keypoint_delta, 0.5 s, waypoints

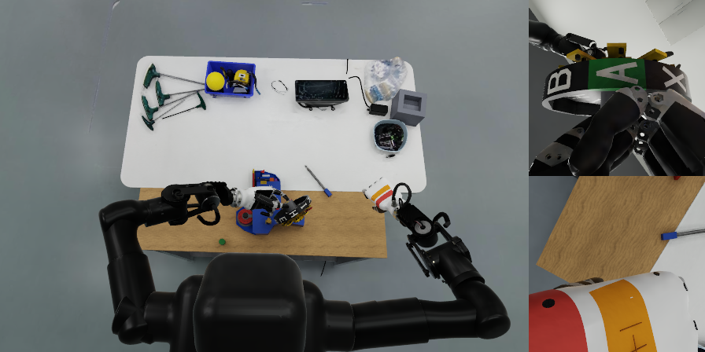R 355 1121 254, -19 98 -10, -47 0 88, 29, tips -41 126 185, -43 176 202, -46 125 145, -65 132 133, -87 137 128. L 78 1051 233, 96 -19 -21, 28 79 55, 30, tips 36 106 196, 39 171 208, 41 119 149, 61 124 139, 84 127 136. Camera 1306, 0 96 29, 100 0 0

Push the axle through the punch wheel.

R500500500503500495498500505t500500500i500500500l500500500 L444511523485507597512547641t500500500i500499500m500500500
